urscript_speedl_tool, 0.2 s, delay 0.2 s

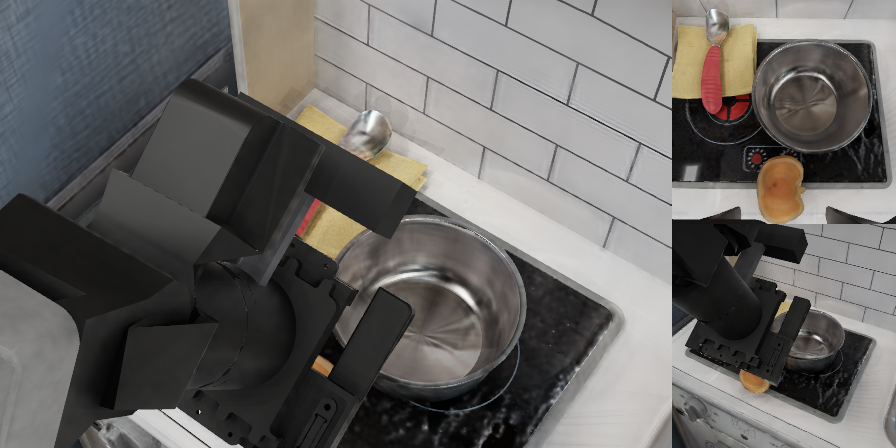R -38 541 260, 33 84 43, 81 -1 -59, 74. Camera 596, 0 82 58, 100 0 0

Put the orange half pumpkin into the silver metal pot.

speedl(in_tool([-0.002, 0.001, 0.000, -0.01, 0.00, 0.00]), a=5)
rq_move(0)
